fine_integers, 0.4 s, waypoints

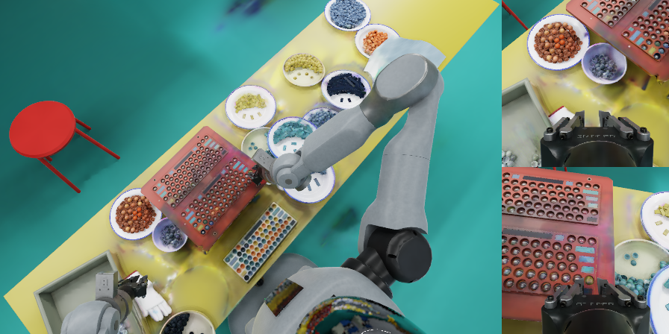R 424 -225 105, 48 4 -88, 21 -97 7, 21. L 379 258 183, 26 -22 -94, -65 -76 0, 23. Camera 154 26 1148, 25 -24 -94, -68 -73 0
42404,-22513,10523,30082,3512,7690,2114,37896,25839,18283,27968,-10403,4908,2310

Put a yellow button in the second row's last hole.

42496,-22503,10529,30090,3442,7689,2028,37902,25863,18293,27963,-10394,4920,2526
